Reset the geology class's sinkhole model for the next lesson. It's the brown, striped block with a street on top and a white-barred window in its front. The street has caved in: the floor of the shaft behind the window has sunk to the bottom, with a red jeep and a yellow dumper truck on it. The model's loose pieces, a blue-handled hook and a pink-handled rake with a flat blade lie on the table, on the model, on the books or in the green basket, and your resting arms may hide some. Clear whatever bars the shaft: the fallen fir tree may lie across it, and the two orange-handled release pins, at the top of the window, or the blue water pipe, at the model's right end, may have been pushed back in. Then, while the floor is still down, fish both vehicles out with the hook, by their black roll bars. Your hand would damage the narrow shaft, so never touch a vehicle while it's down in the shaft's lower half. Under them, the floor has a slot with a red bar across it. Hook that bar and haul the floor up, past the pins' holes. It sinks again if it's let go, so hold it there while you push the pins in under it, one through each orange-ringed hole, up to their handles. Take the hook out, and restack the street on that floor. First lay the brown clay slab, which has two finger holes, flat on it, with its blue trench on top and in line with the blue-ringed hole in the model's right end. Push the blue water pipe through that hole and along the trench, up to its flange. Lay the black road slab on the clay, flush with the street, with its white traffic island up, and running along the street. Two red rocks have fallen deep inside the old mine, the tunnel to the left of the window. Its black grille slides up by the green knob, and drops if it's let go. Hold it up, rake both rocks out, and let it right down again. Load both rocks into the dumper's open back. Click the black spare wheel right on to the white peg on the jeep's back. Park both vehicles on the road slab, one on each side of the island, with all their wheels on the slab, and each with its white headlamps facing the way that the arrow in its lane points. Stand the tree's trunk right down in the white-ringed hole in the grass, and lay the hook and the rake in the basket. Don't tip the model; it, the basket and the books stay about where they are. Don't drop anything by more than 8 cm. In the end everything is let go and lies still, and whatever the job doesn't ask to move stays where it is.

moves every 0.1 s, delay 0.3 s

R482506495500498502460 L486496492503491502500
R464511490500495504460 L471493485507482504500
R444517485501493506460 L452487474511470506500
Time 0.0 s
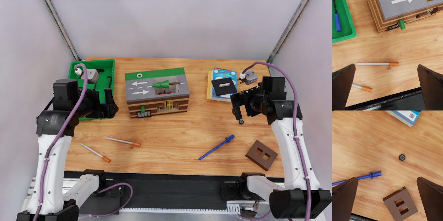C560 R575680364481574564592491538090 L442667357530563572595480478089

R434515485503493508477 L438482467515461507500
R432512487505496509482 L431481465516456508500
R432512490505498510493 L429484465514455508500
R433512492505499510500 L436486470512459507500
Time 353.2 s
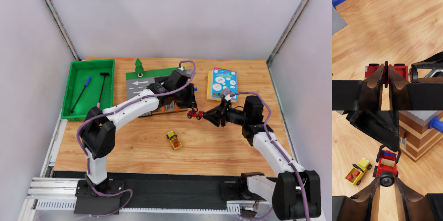C560 R539695364414526544549515586023 L531697376566566537575448459005

R501499502 L492503509502497503496
R501499502 L493503507502497503496
R501499502 L494504505502498503496
L494504504501498503496
L496503503
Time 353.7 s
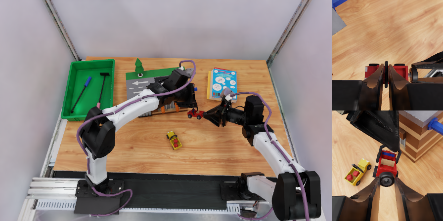C560 R539694364414526545549514586023 L531696377565565538575448459005

R498498500 L498502501
R497497500 L499502500
R497497500 L500502499
R498497501 L500502499
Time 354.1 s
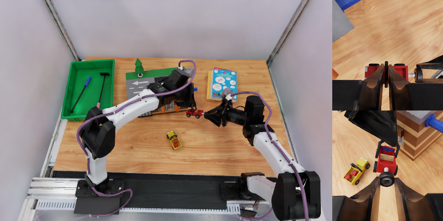C560 R540695365415527546551515585023 L529697378563566541578451460005

R499497501 L500502499
R499497501 L500502499
R499497501 L501501499
R499497501 L501502498
R499498501 L501501499
L501501499
hold
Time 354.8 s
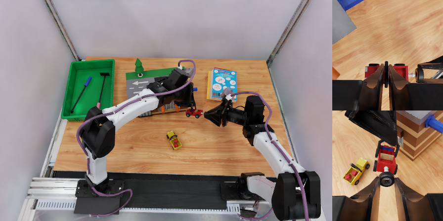C560 R540694365415526546551514585023 L529697378563567541578451460005

hold
hold
hold
R499500498
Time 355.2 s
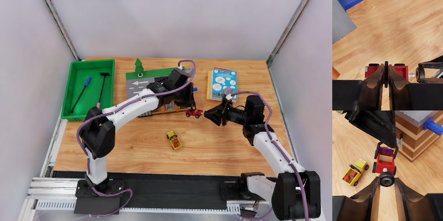C560 R540694365415526546551513585023 L529697378563567541578452460005

R497500498
R497501499
R496502499
R495502500
R495503500
R495504501
R496505502
R495506503
R494507504
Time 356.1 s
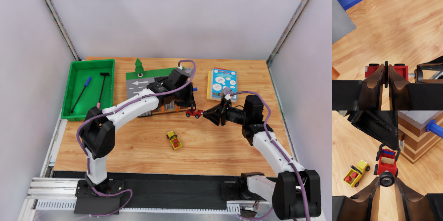C560 R538694365414525545549513586023 L529697378563567540578451460005

R493507504
R493507504
R495506502 L502500499
R497504501
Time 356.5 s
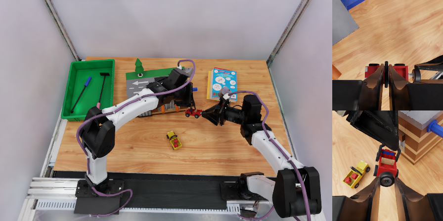C560 R537695366415526545550514586023 L528697379562567540578452461005

R498503500
R499503500
R498503499
R498503499
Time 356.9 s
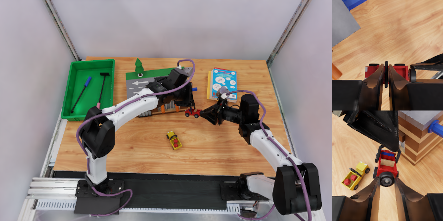C560 R536696367415526545550514586023 L528697379562567541578451461005

R499504499
R500504498
R500503498
R500503498
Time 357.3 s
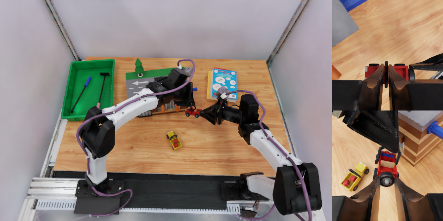C560 R536696367415526546550514585023 L529697379563567541578451460005

R500503498
R500503498
R500503498
R500502498499500500523
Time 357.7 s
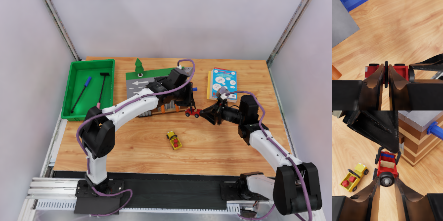C560 R536696367415525546550513585023 L529697379562567541578451460005

R500502498499500500523
R500502498499500500522
hold
R502499501 L497500503
R502499501 L497501504
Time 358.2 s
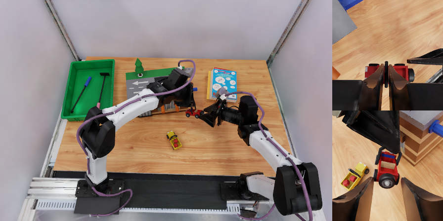C560 R535697367415526546550514585045 L530697378563567540577451459005

L497500503
L497501503
L498501501
R509496496 L488492503503496503496
R516492492 L478483504506492505496
R525487486 L462469508510484509496
R528484482 L448455511514478513496
R522487482500496500500 L441446516518474515496
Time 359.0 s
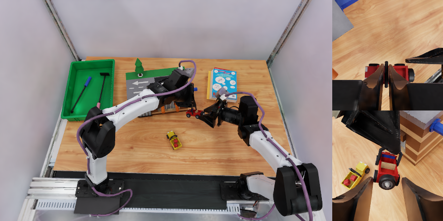C560 R537696366416526547552514584045 L529697378562567541578452460005

R514488485500494500500 L439445521519472517496
R504491490501493500500 L445449531519471517496
R500493493501494500500 L450454537519471518496
R498493496502495500500 L458462549520470519496
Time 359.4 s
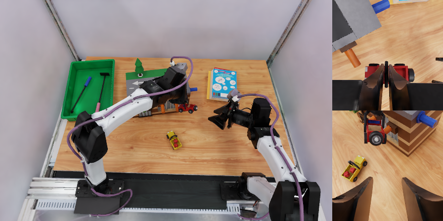C560 R546693362417526550554514583045 L517686382545566560589466470005

R498491499503496501500 L465473560519469521496
R498490500503497501500 L471488565517469522496
R499489501504497501500 L472497563515471522496
R499491501503498500500 L467504546511478518496
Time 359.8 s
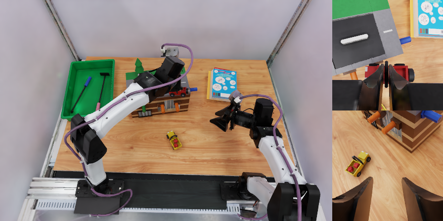C560 R546694360416527547552516584045 L509672396521556580597480489005

R499493501502498500500 L464505531509484513496
R499498500 L467501516507489509496
L475499510506493506496
R500502500 L482492504505495504496
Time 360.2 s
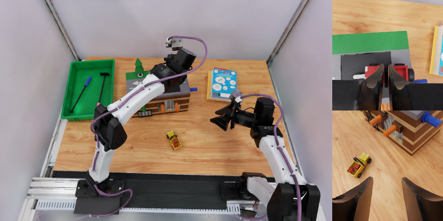C560 R546691361415525546550514585045 L505677412496549587600496507005

R500503500 L486486501505496503496
R500502501 L485486499503496503496
R500502501 L485486499503496503496
L485486498503496503496
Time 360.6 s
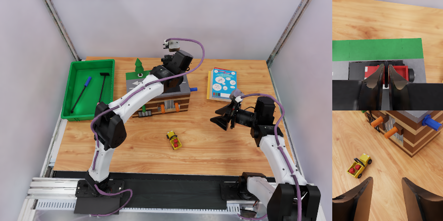C560 R546690360415525545550513586045 L502680415492547588600498509005

L485486498503496503496
L487487498503497502496
L490488498502498501496
L494492499
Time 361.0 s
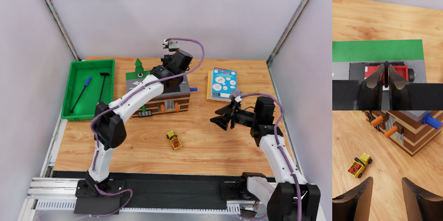C560 R546691361415526545550514586045 L501680415491546588599499511005

L498498500
L501503500
L502504500
L502504500
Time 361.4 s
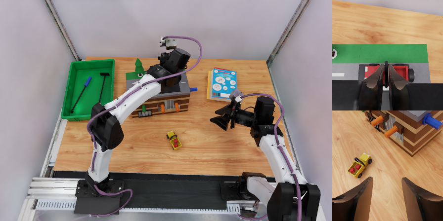C560 R546691361415526545550514586045 L498676415489544589599500513005

L502504500
L502504500
L502504500
L502503500
L502503500
L502503500
L502503500
L502502501
L502502501
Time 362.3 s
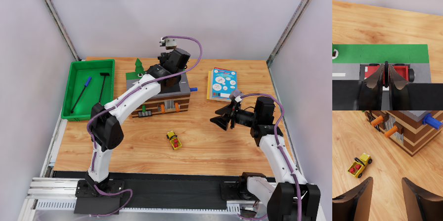C560 R546691361415526545550514586045 L498676415488544589599500513005

L500504501
L499505502
L498508502
L497510503
L498512503
L499509502
L501507502
L501507501
L501506501
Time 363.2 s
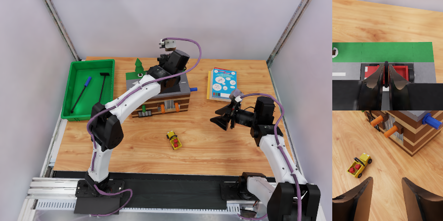C560 R546691361415526545550514586045 L497680415488545588599501513005

L500505501
L500502501503501498496
L500501501503501498496
hold
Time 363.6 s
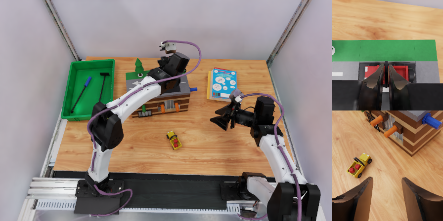C560 R546691361415526545550514586045 L497683415487546588599502513005

L498501498
L498501498
L497501497
L497501497
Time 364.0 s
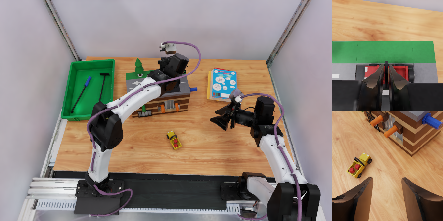C560 R546691361415526545550514586045 L498683416488544589599500513005

L497501497
L498501498
L498501498
L498502498
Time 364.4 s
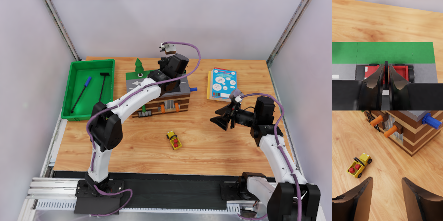C560 R546691361415526545550514586045 L498683416489543590599499513005

L498502498
L499502498
L499501499
hold
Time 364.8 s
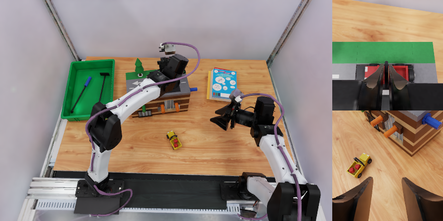C560 R546691361415526545550514586045 L498683416489543590599499513005

R500500500500500500483 L499501499499500501520
R500500500500500500483 L499501499499500501520
R500500500500500500488 L499501500499500501518
L501498502
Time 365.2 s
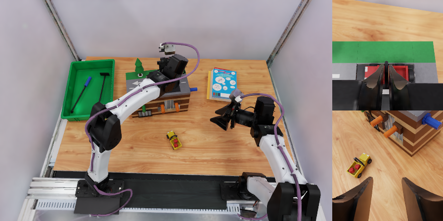C560 R546691361415526545550514586041 L497683416489543590599499512006

L502496503
L503496503
L503496503
R491506498501493498500 L503488496
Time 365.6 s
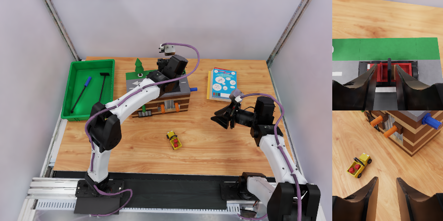C560 R546691361415526545550514586029 L497684415488545588599502512024

R481511496502485497500 L504480490
R467520493504474494500 L505469482
R455525487506464493500 L504458476502499498500
R450528482507458493500 L505456475503499497500
R450529479507456493500 L502458477503498497500
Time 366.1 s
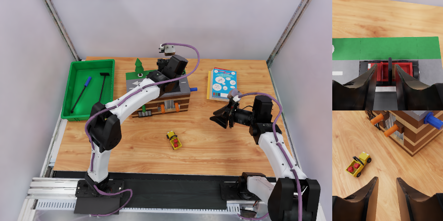C560 R543694362412528539543512589029 L496684414488546588599503512024

R451528477507456493500 L497470484503497498500
R452528474507455494500 L495481491502496499500
R457525472505459495500 L496489494502496499500
R463523471503462496500 L498489495503496498500
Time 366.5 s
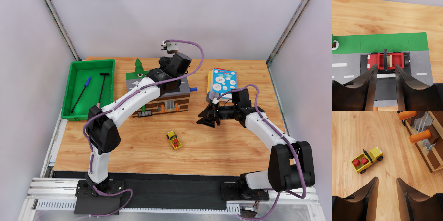C560 R527704362407537503505505600029 L499675408491546588600501510024

R475517471501470497500 L499487497503497498500
R483512474500477497500 L500487497503497498500
R495506477498486497500 L500488497503498498500
R501502481497492498500 L500491498503498498500
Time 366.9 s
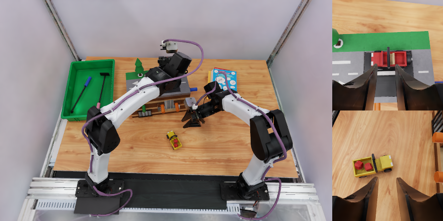C560 R512712359415544471467497594029 L498675408489546588599503511024

R503500484496495499500 L499496499
R503500486495497499500 L499498500
R502500487495498499500
R502500488495498499500
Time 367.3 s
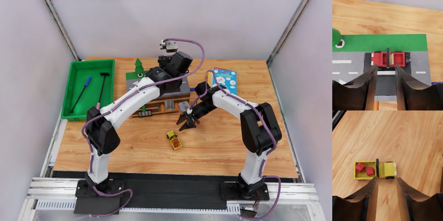C560 R510713357419545464457495590029 L498672407488544589599501513024

R501500489495498499500
R501499491496499499500
R500499494497499500500
R499498497
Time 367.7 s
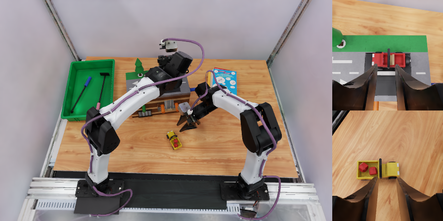C560 R511713355419546462456497590029 L498672407488544589599501514024

R499498499
R499498501
R498498501 L500502500
R498498501 L500503500
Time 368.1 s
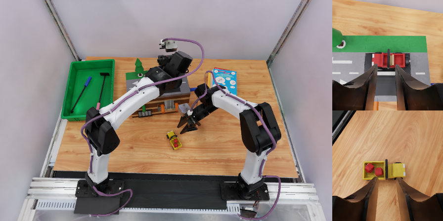C560 R511714353420545460455500589029 L498671407488543589599500514024

L499503500
L500503499
L500502499
L500501500
hold
